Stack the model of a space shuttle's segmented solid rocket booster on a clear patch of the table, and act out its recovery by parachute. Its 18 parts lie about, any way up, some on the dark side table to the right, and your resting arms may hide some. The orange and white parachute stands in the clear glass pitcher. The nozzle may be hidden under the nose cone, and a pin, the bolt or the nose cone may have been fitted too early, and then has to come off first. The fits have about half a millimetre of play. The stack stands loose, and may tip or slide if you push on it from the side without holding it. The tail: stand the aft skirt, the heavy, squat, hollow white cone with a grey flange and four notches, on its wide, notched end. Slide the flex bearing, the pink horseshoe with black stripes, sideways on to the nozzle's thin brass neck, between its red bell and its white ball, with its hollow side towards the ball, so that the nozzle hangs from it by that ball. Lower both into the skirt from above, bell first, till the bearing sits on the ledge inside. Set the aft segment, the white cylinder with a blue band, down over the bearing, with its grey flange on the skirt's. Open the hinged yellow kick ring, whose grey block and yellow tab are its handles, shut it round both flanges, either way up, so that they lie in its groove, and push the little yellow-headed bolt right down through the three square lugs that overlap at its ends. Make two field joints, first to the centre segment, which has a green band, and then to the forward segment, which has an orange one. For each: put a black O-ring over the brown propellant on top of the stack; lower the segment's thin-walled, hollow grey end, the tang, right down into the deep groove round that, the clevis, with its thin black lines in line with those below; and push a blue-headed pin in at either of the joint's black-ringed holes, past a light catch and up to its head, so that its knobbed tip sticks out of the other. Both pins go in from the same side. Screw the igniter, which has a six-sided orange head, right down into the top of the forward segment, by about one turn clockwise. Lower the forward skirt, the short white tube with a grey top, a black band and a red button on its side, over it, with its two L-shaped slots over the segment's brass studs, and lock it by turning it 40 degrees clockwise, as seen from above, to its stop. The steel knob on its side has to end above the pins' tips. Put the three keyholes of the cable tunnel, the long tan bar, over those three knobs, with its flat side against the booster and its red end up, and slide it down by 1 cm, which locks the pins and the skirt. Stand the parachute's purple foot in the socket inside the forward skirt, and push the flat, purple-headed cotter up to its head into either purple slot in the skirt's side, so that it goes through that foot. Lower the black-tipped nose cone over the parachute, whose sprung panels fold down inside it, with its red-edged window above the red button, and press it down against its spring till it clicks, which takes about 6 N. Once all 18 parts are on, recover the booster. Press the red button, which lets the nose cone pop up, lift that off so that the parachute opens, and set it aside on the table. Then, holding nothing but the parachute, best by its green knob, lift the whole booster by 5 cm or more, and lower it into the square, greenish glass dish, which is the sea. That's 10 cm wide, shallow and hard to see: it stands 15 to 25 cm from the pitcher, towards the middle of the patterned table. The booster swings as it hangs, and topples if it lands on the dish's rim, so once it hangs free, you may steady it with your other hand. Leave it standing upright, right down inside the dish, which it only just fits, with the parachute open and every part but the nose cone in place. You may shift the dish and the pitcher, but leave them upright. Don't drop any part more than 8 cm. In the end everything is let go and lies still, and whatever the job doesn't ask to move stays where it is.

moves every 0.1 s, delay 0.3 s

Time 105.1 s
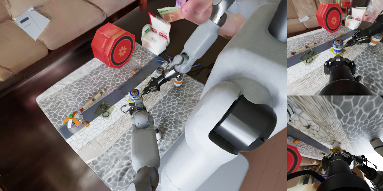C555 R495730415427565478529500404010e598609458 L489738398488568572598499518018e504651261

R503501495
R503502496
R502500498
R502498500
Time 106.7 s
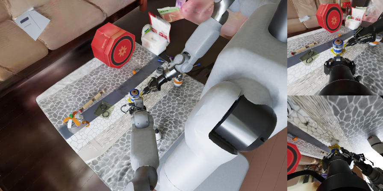C555 R495726412427565478529500404010e599607459 L488738398488568572598499518018e502651261

R503503500
R503503500
R502502500
R502502500
R502502500
R502502500
R502502500
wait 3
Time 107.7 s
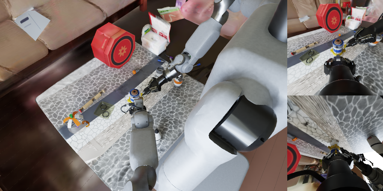C555 R496726412427565478529500404010e599607458 L488738398488568572598499518018e501650262

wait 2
R500501501
R500501502
R500503501
R500504500
R500506499
R500507500
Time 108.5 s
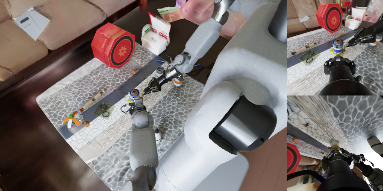C555 R496727413427565478529500404010e599608458 L488738398488568572598499518018e501650262

R500505501
R500505501
R500507501
R500506501
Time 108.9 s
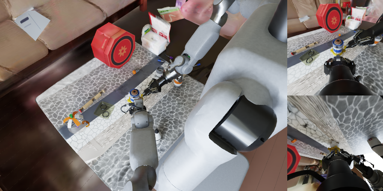C555 R496729412427565478529500404010e598609458 L488738398488568572598499518018e501650262

R500506501
R500507501
R500506501
R500500500
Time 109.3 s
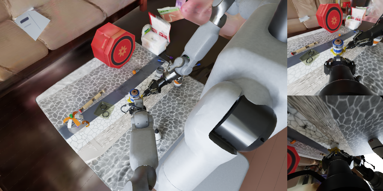C555 R496731412427565478529500404010e597611457 L488738398488568572598499518018e501650262

R500500500
hold
hold
hold
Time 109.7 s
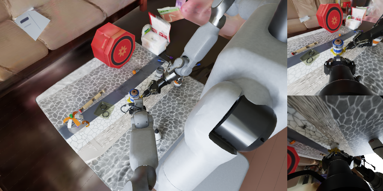C555 R495732412427565478529500404010e597611457 L488738398488568572598499518018e501650262

R500500500500500500518 L501499500499500500519
R500500500500500500518 L501499500499500500519
R500500500500500500515 L500499501500500500517
R500500500500500500505 L499498502501500500506
L500498502
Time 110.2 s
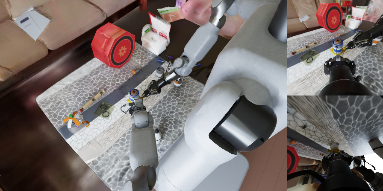C555 R495732412427565478529500404023e597611457 L488738398488569571598499518031e501650262

L500498502
L499499502
L499499501
R512490504499501500500 L501487489
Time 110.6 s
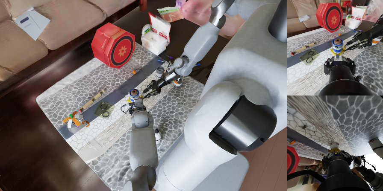C555 R496732412427565478529500404027e598610457 L488738398488569571598499518036e501649260

R524480507498501499500 L502476478
R520482508491507494500 L480480483499497500511
R509487505483512490500 L458487496497494500511
R499489505479515488500 L439497506495493500508
R497493510477518486500 L432505510494493499500
R495493509476519485500 L429508511494492499500
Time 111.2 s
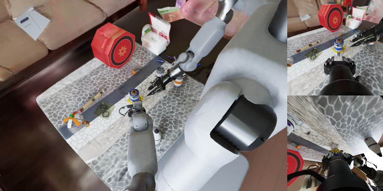C555 R504727415431569476519485403027e605605459 L483733391487572569598498521044e498646257

R496495512477519485500 L429509511494492500500
R494495511477518485500 L438508510495493500500e476495533
R495496512477518485500 L446506509495493500500e476492531
R494495512477519485500 L462506505496496500500
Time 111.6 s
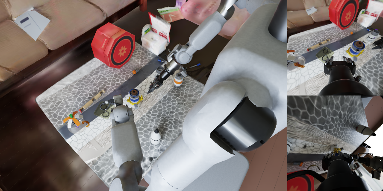C555 R504726417442574466481448417027e606603460 L455738394482579559595498531046e491646268

R495496512477519485500e490499500 L475504505497498500500
R496498511477519485500e488501500 L488503502
R497498513477518484500 L496500503
R497498513477518484500 L501500502e491492501
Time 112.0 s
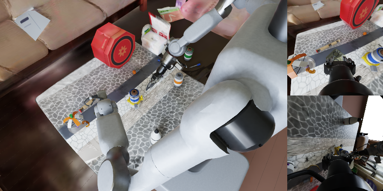C555 R503725420449573454447432450027e604604460 L441740396479582553593500537046e485644276

R496499513477519484500 L501499502e489490501
R498500512477519484500 L498498500
R498500512477519484500
R498500512477519484500 L500499502
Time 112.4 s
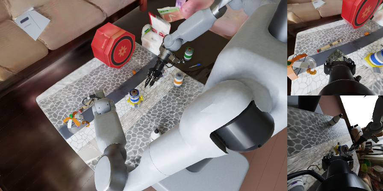C555 R503723423453566442422438492027e599606459 L440740396480582553593499537046e483643278

R499501512477518484500 L500499502e492493501
R500501512477518483500 L500499502e491491501
R498500512477519484500 L498498500
R498500511481516486500 L499498501
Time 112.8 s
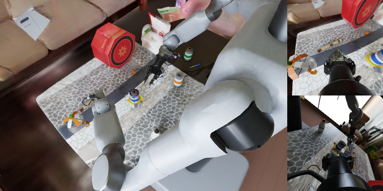C555 R502722426451556433413464533027e596611457 L441740396480582553593499537046e481641278

R500501509483514488500 L499499502
R499500507488511491500 L500499502e493493502
R499502505492507494500 L500499502e491491502
R498499502496503498500e505510495 L498498501
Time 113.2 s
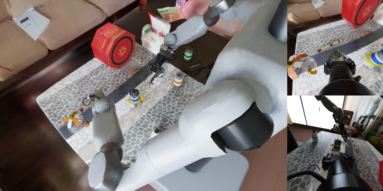C555 R502722428446547430418491557027e595617454 L440740396480582553593500537046e479639278

Re506507497 L499498501
R499499501
hold
hold
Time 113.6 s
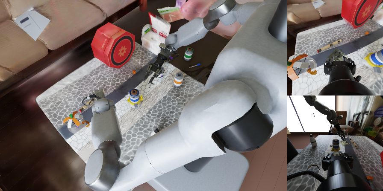C555 R502722429445545430421499562027e596620453 L440740396480582553593499537046e478638279

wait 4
L498505505
L496510510
L499509508
L498508506
L497509506
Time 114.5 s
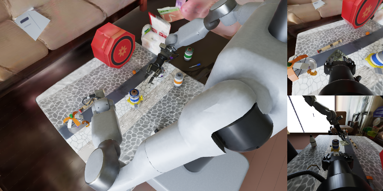C555 R502722429444545430422499562027e596621453 L440742398479582553593500537046e478638281

L499508508e496498512
L499507505e495496510
L498507503
L499507502
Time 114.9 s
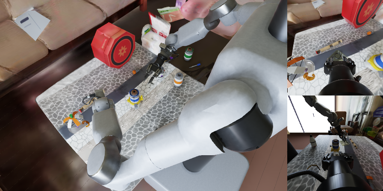C555 R502722429444545430421499562027e596621453 L439745401479582554593499537046e478639285

L500506504
L499506504
L500505503
L501504501500499500460
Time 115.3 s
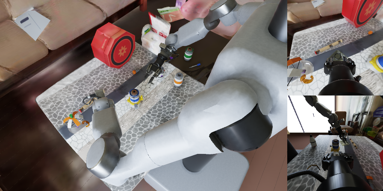C555 R502722429444545430421499562027e596621453 L438747402479582553593500537046e477639288

L501502501500500500460
L502502501500500499465e497497502
L502502500500500499484e497497501
hold
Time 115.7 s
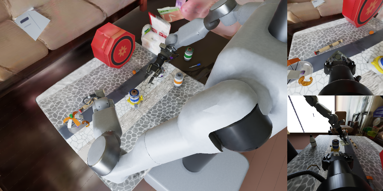C555 R502722429444545430421499562027e596621453 L438748402479582553593500537010e477639289

hold
hold
hold
hold
